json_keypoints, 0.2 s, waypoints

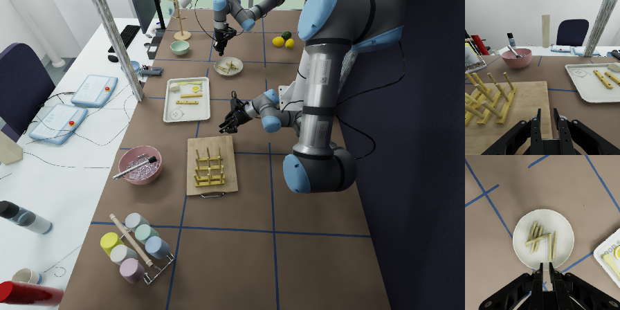R 499 -337 104, 1 2 -100, 54 84 3, 17. L 454 308 90, 78 8 -62, 10 -99 0, 32. Camera 357 1109 1015, 3 -57 -82, -100 -4 -1
{"right": {"points": [497.9, -340.1, 223.6, 489.5, -352.7, 103.2, 509.2, -321.7, 104.2]}, "left": {"points": [360.6, 297.7, 164.4, 456.7, 281.8, 89.6, 451.3, 333.4, 89.8]}}

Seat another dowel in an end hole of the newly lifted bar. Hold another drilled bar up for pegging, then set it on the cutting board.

{"right": {"points": [473.4, -338.4, 192.8, 470.2, -333.2, 71.6, 489.7, -303.4, 77.8]}, "left": {"points": [404.8, 205.4, 163.3, 498.1, 186.2, 85.9, 494.6, 237.9, 86.2]}}
